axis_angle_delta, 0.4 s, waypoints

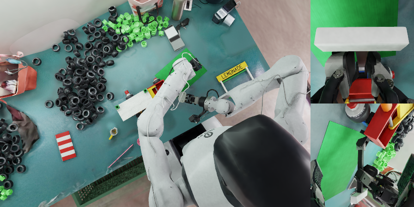R 292 -51 111, 56 56 -62, 36 51 78, 110. L 399 -91 84, -3 -6 -100, -100 -3 3, 12. Camera 296 130 1265, 4 -2 -100, -48 -88 0

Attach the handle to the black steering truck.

right position: 0.0 0.0 0.0; rotation: 0.00 0.10 -1.00 0.1; gripper: 11.0
left position: 0.1 -0.5 -0.9; rotation: -1.00 -0.02 0.00 1.0; gripper: 0.7
